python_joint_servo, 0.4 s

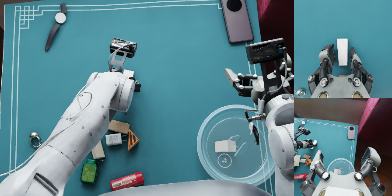R joints -88 -79 93 -127 -78 -4 64, 461 -251 284, 82 10 -56, 14 -99 3, 121. L joints 43 -91 -39 -43 53 16 -46, 521 45 20, 38 -12 -92, -29 -96 0, 45. Camera 185 6 1092, 25 -2 -97, -7 -100 0
right.servo_j([-1.542, -1.371, 1.630, -2.223, -1.355, -0.064, 1.110])
right.gripper.move(0.121)
left.servo_j([0.751, -1.584, -0.673, -0.751, 0.924, 0.272, -0.807])
left.gripper.move(0.045)

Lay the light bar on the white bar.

left.servo_j([0.815, -1.499, -0.548, -1.077, 1.112, 0.573, -0.965])
left.gripper.move(0.046)
